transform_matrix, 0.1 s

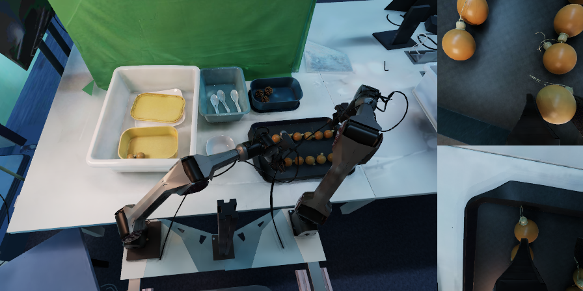R 334 -526 89, 5 -4 -100, -98 -20 -4, 52. L 226 -247 47, 15 -39 -91, -94 -34 -1, 36. Camera -179 15 893, 51 -3 -86, -7 -100 -1
right matrix: 0.197 -0.979 0.052 0.334 -0.979 -0.199 -0.036 -0.526 0.045 -0.044 -0.998 0.089; gripper: 0.052
left matrix: 0.306 -0.940 0.149 0.226 -0.855 -0.341 -0.392 -0.247 0.419 -0.007 -0.908 0.047; gripper: 0.036

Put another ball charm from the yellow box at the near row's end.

right matrix: 0.195 -0.979 0.062 0.334 -0.979 -0.198 -0.042 -0.526 0.054 -0.053 -0.997 0.089
left matrix: 0.293 -0.941 0.168 0.228 -0.850 -0.337 -0.406 -0.252 0.439 -0.024 -0.898 0.043; gripper: 0.025
